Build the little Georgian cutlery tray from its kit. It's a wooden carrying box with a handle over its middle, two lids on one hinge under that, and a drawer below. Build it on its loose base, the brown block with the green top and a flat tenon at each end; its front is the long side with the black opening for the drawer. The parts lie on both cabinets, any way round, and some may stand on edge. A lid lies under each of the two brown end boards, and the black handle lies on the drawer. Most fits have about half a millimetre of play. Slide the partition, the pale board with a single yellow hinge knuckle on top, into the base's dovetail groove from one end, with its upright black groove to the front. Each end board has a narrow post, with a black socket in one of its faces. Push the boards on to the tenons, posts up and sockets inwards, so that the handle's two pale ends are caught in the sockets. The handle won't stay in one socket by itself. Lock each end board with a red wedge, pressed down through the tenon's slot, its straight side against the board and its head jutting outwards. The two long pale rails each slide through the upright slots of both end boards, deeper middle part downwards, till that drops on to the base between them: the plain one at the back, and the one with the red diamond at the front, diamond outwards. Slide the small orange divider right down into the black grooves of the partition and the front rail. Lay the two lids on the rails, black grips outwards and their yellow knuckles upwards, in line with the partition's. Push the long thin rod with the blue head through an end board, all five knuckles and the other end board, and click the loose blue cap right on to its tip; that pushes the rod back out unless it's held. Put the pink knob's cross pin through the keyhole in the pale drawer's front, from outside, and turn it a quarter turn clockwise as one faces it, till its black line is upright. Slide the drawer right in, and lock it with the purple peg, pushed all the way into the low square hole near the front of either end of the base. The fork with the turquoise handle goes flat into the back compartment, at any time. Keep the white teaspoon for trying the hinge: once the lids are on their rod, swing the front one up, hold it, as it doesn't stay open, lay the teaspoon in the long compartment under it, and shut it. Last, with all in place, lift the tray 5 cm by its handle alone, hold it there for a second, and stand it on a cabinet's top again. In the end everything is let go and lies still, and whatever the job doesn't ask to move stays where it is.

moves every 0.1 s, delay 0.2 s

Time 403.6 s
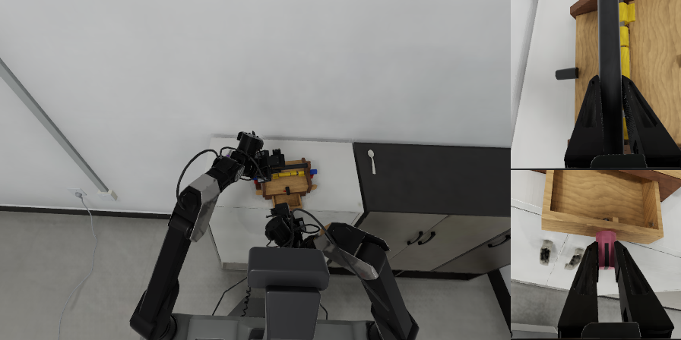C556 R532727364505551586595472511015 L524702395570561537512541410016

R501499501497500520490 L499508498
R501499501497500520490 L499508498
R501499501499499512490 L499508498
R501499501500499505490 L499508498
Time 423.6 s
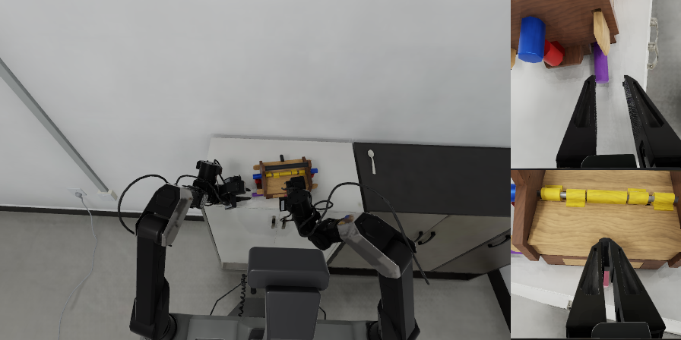C556 R532707379484544589599501517017 L498718377579554529511533406023

R528481515501503503500 L502495491508502502507
R530483517500503503500 L504494491510503502507
R538486519499504503500 L506493489512503502500
R528484516501503503500 L503495492508502502500
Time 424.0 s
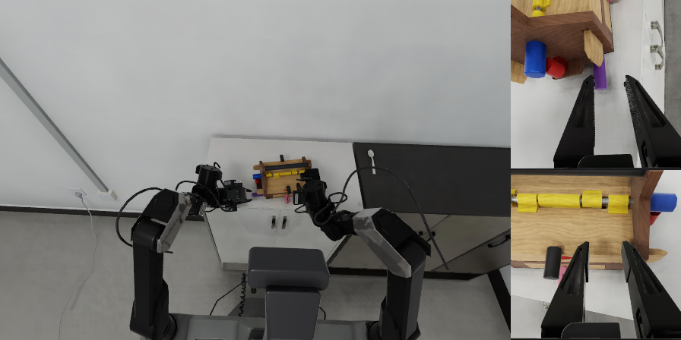C556 R544707383487550586599502514029 L499715374579551533507546412027

R528485515501504502500 L504497492508502502500
R530487517499503502500 L505496494510502502500
R537488520499504502500 L507496492511503502500
R529486516501504502500 L504497494508502502500
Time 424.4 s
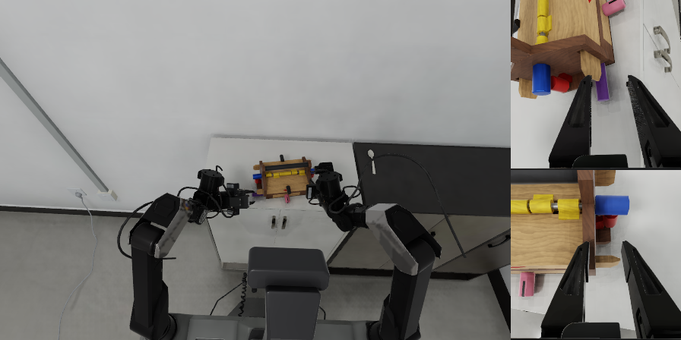C556 R555708387489555583599503511029 L502712372580547537503558419029

R528488515500503502500 L504499496508502502500
R530490517499502501500 L506499497510503502500
R538490521499504501500 L508499497511503503500
R528490517501504501500 L505501497507502502500
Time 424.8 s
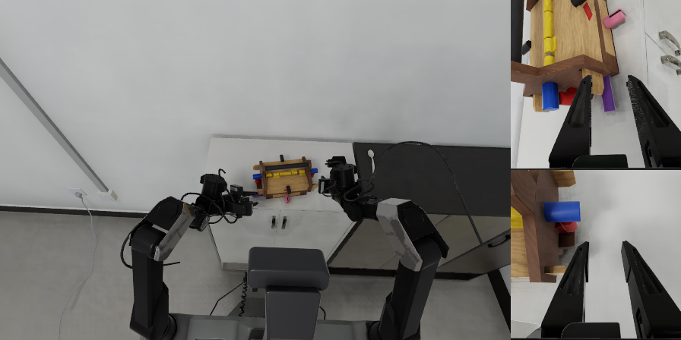C556 R566709391491561579600504509029 L505710370581543540499569428029

R528491516501503501500 L506502498507502502500
R531492517499502501500 L507502500510503502500
R539492520499504501500 L509502500511503503500
R529490517501504501500 L505503500507502502500
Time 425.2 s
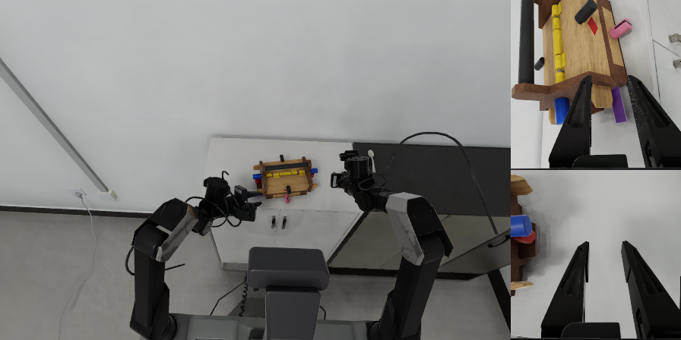C556 R577710395493565575600504506029 L508709369582539543496578438029

R528492516500503500500 L507502501507502502500
R530494518499502500500 L508501503510502502500
R538495521499504500500 L511502504512503502500
R529495516500503500500 L507503503508502502500
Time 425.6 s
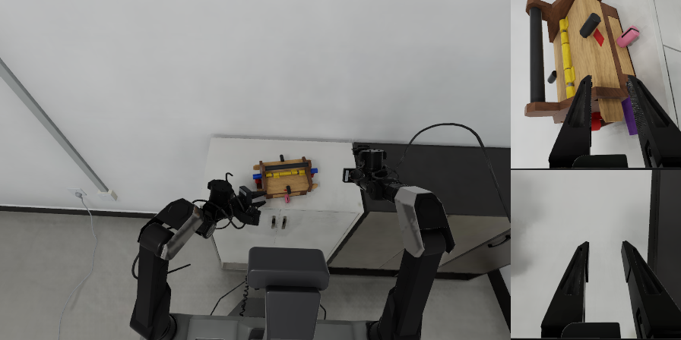C556 R588711400495570571600505503029 L512709370583534545492586449029

R527497516500503500500 L507504504507502502500
R530499517499502500500 L509502505510502502500
R537501520499503500500 L511502506512502502500
R529499516500503500500 L508503504508502502500
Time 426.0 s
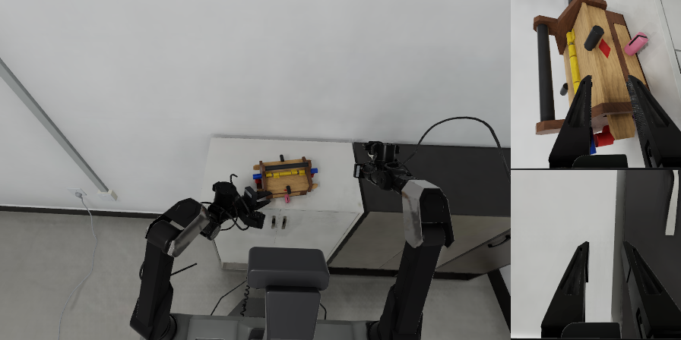C556 R599714404497574567600505499029 L516709371584529546489592462029

R525501515501503499500 L507502505507502502500
R523501515501502499500 L507501506508502502500
R524501515500502500500 L507501505508502501500
R522500513 L505503504507501501500
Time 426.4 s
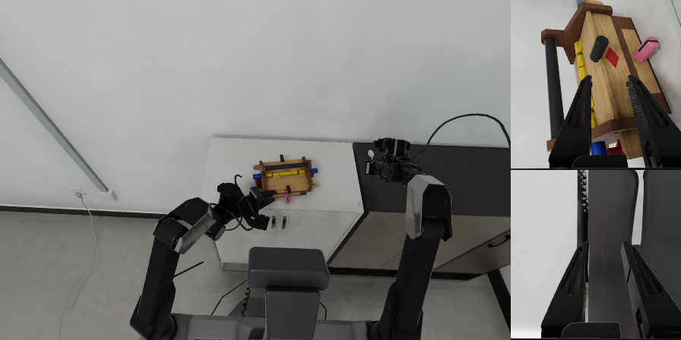C556 R610718408499578563600505496029 L520709372585525546486596474029

R518498512502501499500 L504502503505501501500
R514496510 L503502503504500501500
R508492509503501499500 L504501504506501501500
R504489507503501500500 L505501504507501502500
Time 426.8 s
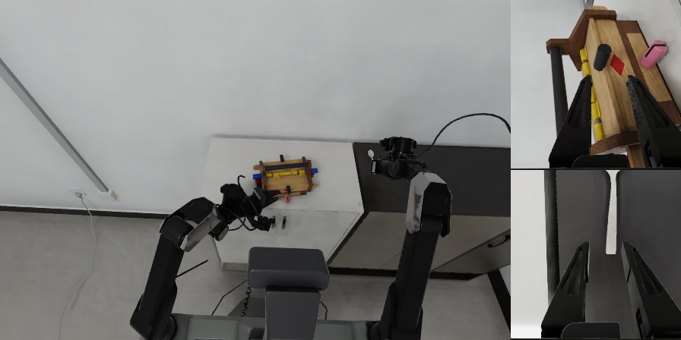C556 R617722410500580560600504495029 L523710373586522546485597483029

R501487506504500500500 L506502504506501502500
R502487506505500499500 L506501504506501501500
R502487506505500499500 L505501505507501501500
R502486506505500499500 L504502505506501502500
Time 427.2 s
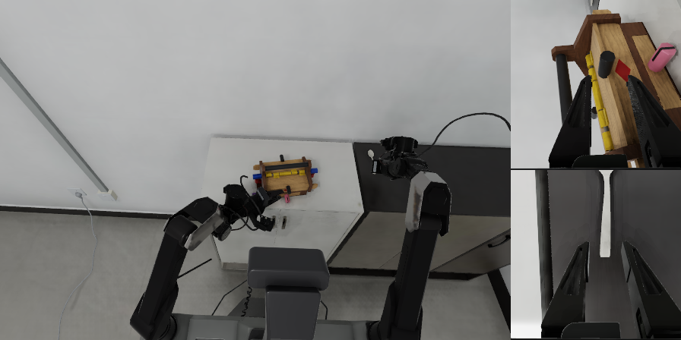C556 R618722411500581559600505494029 L525710374587519546484598491029

R501490504503500500500 L502502503503501501500
R501493502 L500501502
R501496501 L499501502
R500498501 L498500502
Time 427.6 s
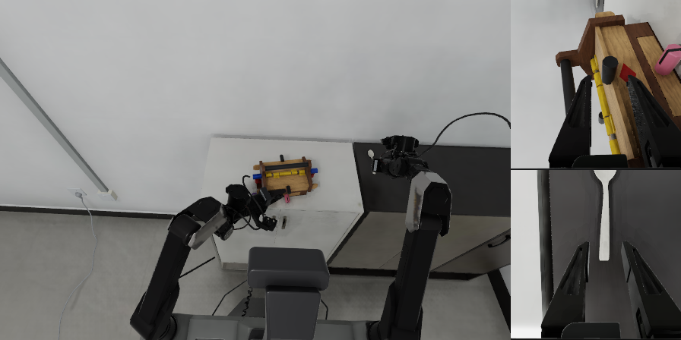C556 R618721412500580561600504494029 L527710375588516546483598498029

L498500501
L498501501
L498501501
hold
R499508503500500498495
R499515506500500497495
R498518506499500497500
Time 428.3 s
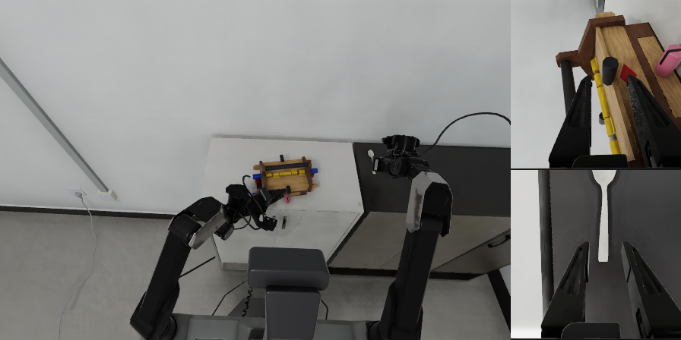C556 R618720412500579562600504494028 L528710375588516545483598498029

R497520504498500498500
R495515503
R496511503
R497510503499499499500
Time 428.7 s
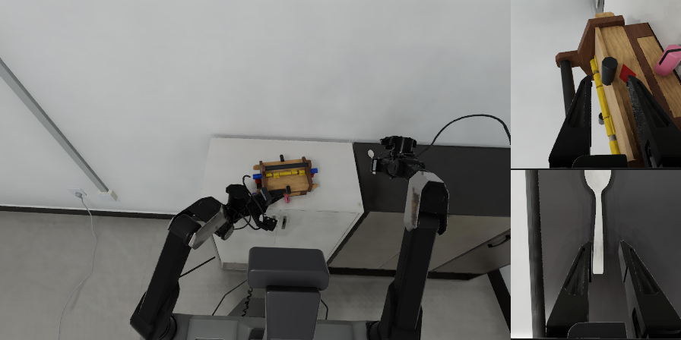C556 R619724415503578562600501493025 L528710375588516545483598498029

R498510504
R497511504
R497510504500500499500
R497507503
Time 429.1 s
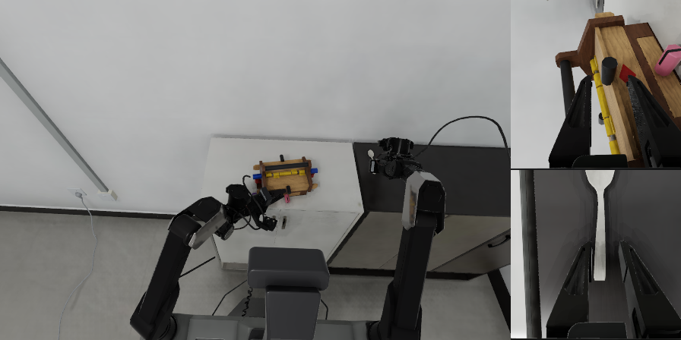C556 R619727415503579562600501494025 L528710375588516545483598498029

R497504501500500499475
R497502500500499499475
R497501500500499500488
R497502500499500500493
